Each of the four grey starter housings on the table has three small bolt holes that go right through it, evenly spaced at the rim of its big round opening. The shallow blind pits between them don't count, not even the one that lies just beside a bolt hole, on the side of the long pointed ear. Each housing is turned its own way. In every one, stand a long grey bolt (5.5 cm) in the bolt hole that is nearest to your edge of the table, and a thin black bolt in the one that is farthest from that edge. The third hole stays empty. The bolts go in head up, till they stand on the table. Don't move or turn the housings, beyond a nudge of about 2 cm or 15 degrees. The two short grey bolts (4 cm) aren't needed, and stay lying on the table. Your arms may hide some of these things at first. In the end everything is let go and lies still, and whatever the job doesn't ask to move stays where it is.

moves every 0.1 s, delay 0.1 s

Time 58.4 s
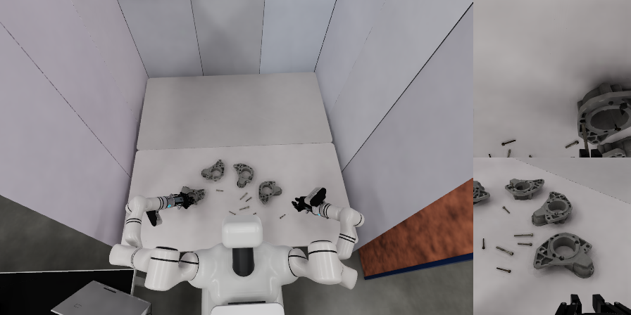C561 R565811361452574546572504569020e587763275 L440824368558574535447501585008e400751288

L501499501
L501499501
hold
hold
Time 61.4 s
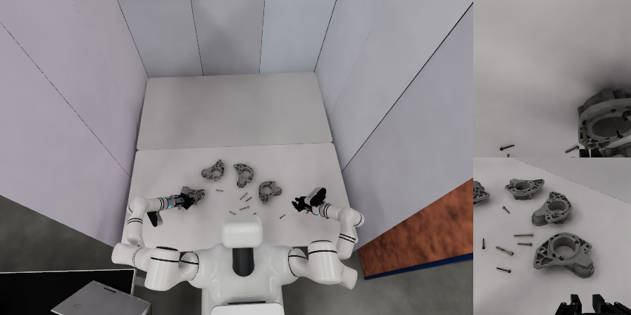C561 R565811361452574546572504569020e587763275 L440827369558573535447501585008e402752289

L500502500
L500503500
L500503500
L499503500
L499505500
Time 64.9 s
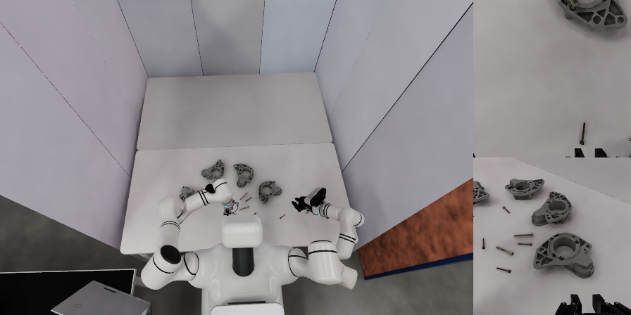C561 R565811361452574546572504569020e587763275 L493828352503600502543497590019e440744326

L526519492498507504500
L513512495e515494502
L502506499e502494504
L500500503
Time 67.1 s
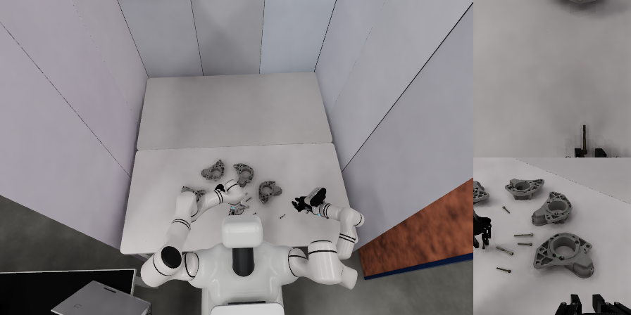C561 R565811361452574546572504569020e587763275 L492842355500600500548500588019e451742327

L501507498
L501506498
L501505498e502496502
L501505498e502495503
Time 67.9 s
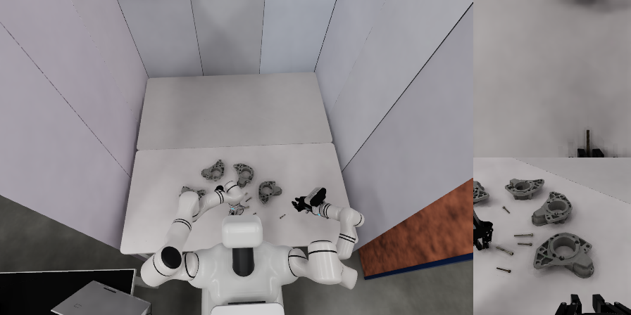C561 R565811361452574546572504569020e587763275 L492845355500600500548500588012e452741328

L502502498500500499488
L501501499500500500488
L501501498500501500494
L501501498500501500494
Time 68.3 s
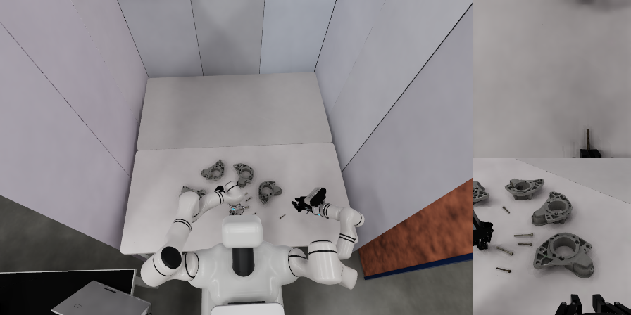C561 R565811361452574546572504569020e587763275 L492846355500600500548500588006e452741328

L501500498500500500494
hold
hold
hold
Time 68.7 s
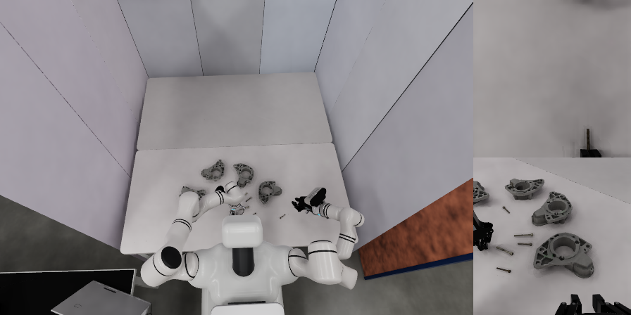C561 R565811361452574546572504569020e587763275 L492846354500600500548500588006e452741328

hold
L500496500500502500494
L500491500500503500494
L499490502500520500494
L499490503500536500494
L500492503500542500494
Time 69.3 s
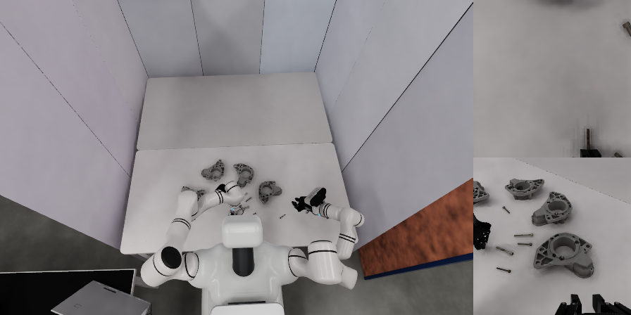C561 R565811361452574546572504569020e587763275 L493843354500600500566500575006e451740329

L500495503501543500494
L500497503501543500494
L500497503500543500494
L500498503500544500494
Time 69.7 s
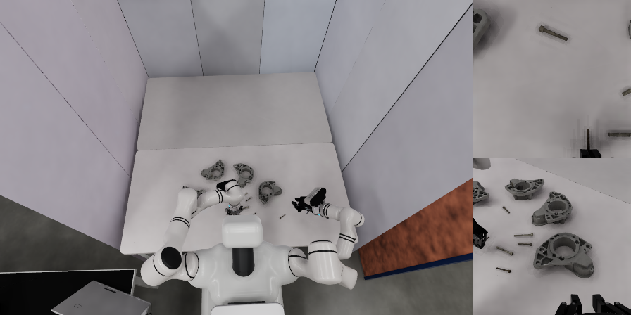C561 R565811361452574546572504569020e587763275 L493842353500600499599500510006e450738330

L500498504501543499494
L500499503500543499494
L500500503500543500494
L500501503501543500494
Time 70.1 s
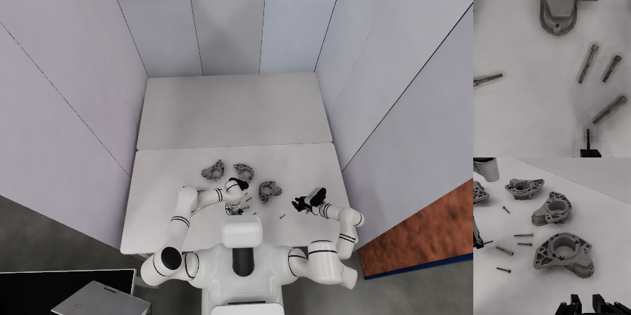C561 R565811361452574546572504569020e587763275 L492842354500600499585500447006e450736331

L502501502501543499494
L501504501500540499494
L500506503500538500494
L500508502500522500494
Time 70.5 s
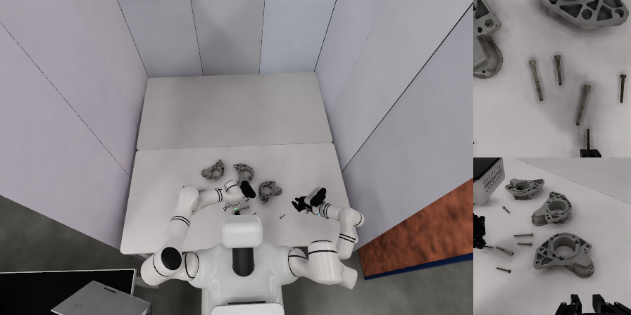C561 R565811361452574546572504569020e587763275 L492844354500600500537500407006e451736331

L503508500500507500494
L501503500500501500514
L502498500500500500513
L501495501501500499511
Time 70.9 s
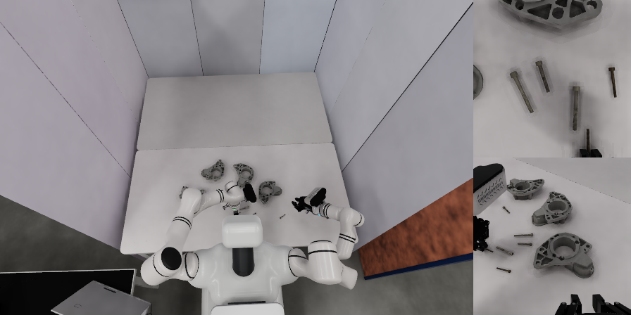C561 R565811361452574546572504569020e587763275 L493845354500600499531499405016e451737330

L498494503
L498492503503500490500e461492509
L499490503506499480500e433494505
L496491505508498474500
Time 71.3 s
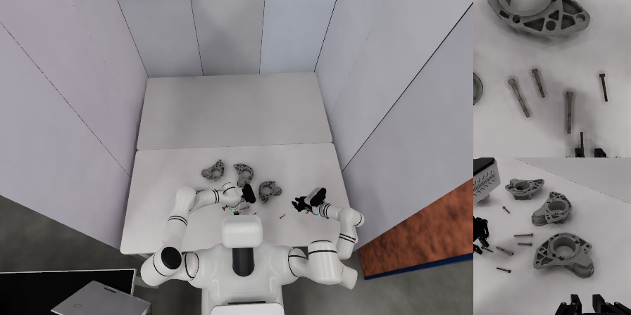C561 R565811361452574546572504569020e587763275 L495842353514599504530500405018e440736330

L495494507509498472500
L495499504508498472500
L493503502507498472500
L493507501504497482500
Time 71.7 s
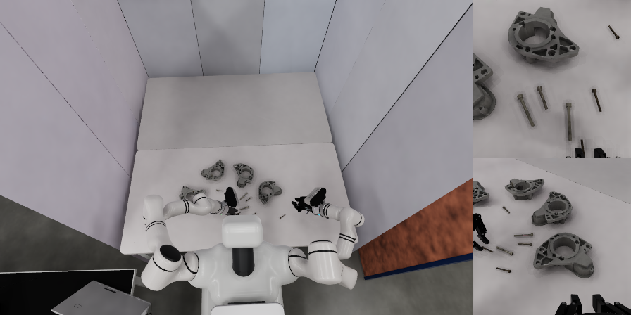C561 R565811361452574546572504569020e587763275 L496841354552584515526501403018e416740321

L492509506501493492500e489517477
L498506503500497497500e498512487
L501505498
L500503499499499499493
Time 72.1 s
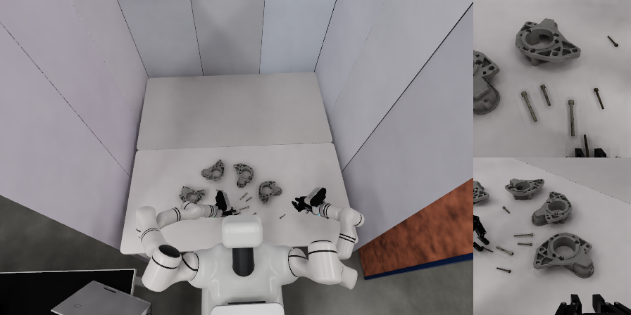C561 R565811361452574546572504569020e587763275 L494844355557580519530501405018e411745314

L500501501500499500493
L500501501500499500495
L500502501
L500501501500500500488
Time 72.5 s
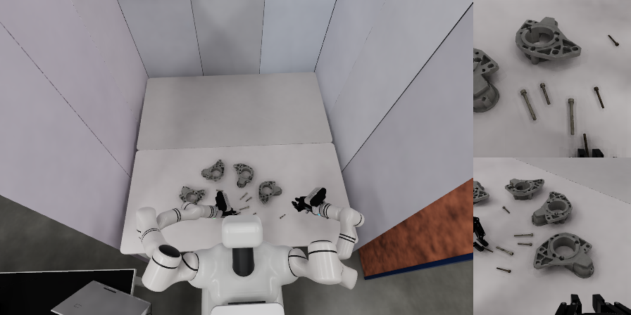C561 R565811361452574546572504569020e587763275 L494844355557580519531501405011e412746314

L499501500499499500488
L499500500499499500495
L499500501500500500495
L499500501500500500495
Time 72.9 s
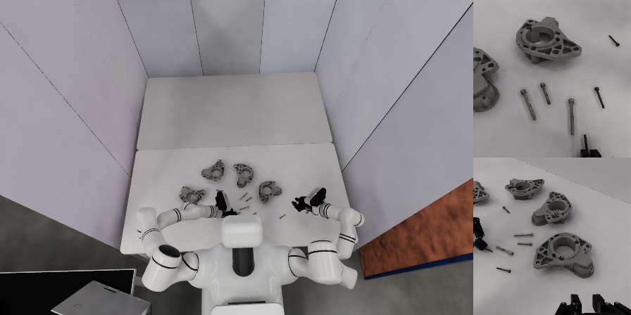C561 R565811361452574546572504569020e587763275 L494844355557580519531500405005e412746314

hold
hold
hold
hold
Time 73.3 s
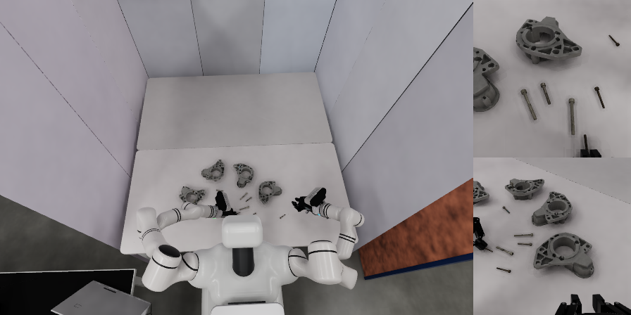C561 R565811361452574546572504569020e587763275 L494844355557580519532500405005e412745314

L500496501
L500491501
L495475512503503501495
L490462522506505502495
L484463536517513507495
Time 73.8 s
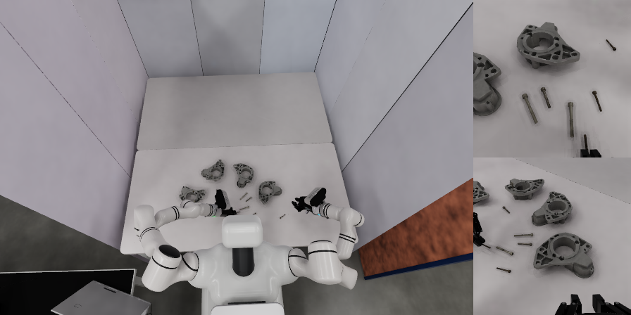C561 R565811361452574546572504569020e587763275 L493836358557580519529502404005e409740316

L481471540526521511495
L482478541529525514495
L483482540530525515495
L485486538530527517495e500490505
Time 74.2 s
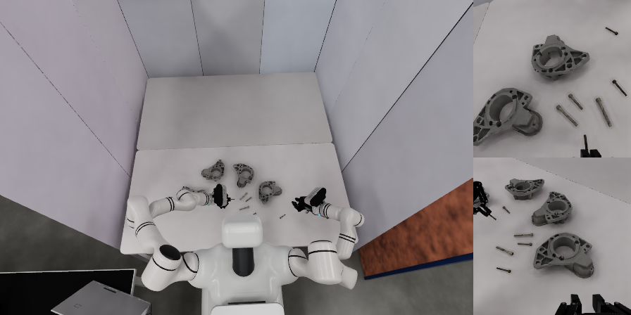C561 R565811361452574546572504569020e587763275 L485827373549581533493541409005e407731321

L485489536529527519495
L485491535528526520495
L485492535528526521495
L485494535527526523495
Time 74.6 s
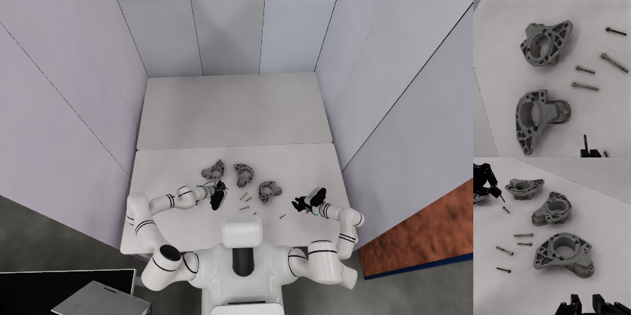C561 R565811361452574546572504569020e587763275 L477824388541578547447562442005e407729323

L487496534526526524495
L488497533524525525495
L488498533524524526500
L489499534523524527500
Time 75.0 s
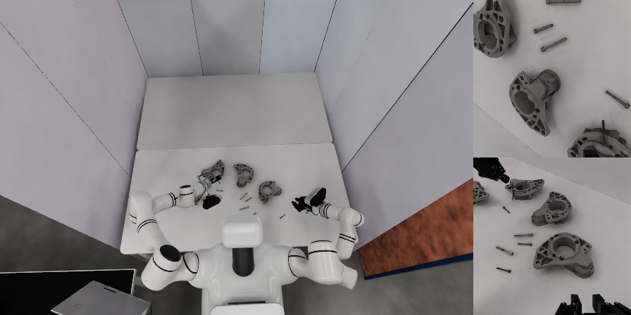C561 R565811361452574546572504569020e587763275 L471823400532574560416551483000e410730324

L488501533522523528500
L500500500500500500500
L500500500500500500500
L499498506504505506500
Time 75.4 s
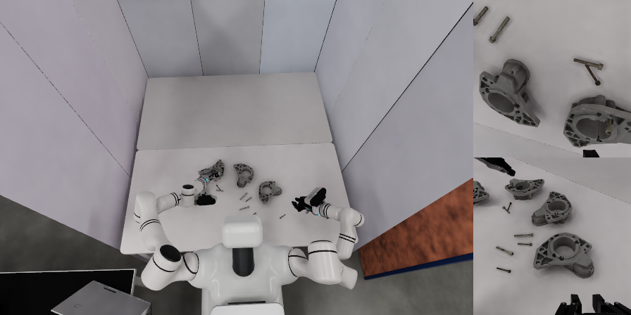C561 R565811361452574546572504569020e587763275 L468823407528570566405532506000e412732325

L494499508504503505500
L506499498
L504500499
L503500499
